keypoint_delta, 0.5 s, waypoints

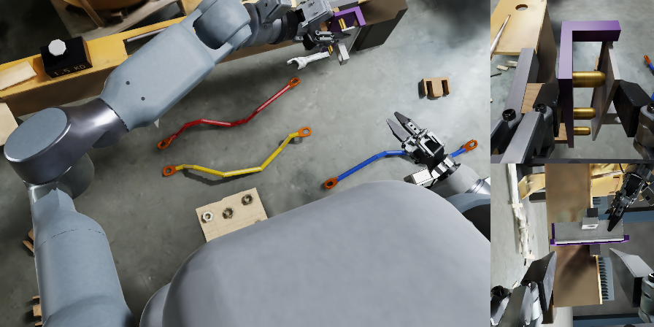R 324 924 260, -67 1 74, 0 -100 1, 50. L 204 854 440, 83 51 24, 29 -2 -96, 38. Camera 1206, 0 98 17, 100 0 0

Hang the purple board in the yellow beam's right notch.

R500500500500495500500504500 L500509499489502538511500466
